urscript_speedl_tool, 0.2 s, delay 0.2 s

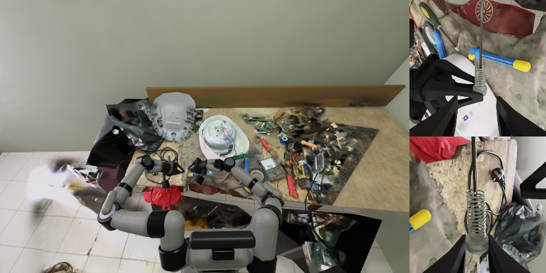R -83 1006 552, -80 59 12, -58 -81 10, 20. L -135 968 514, 74 66 13, -68 71 19, 38. Camera 1135, 0 78 63, 100 0 0

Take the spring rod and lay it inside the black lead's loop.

speedl(in_tool([0.005, -0.006, 0.004, 0.00, 0.00, 0.00]), a=5) # right
rq_move(255) # right
speedl(in_tool([0.008, 0.008, 0.048, -0.01, 0.00, 0.00]), a=5) # left
rq_move(149) # left
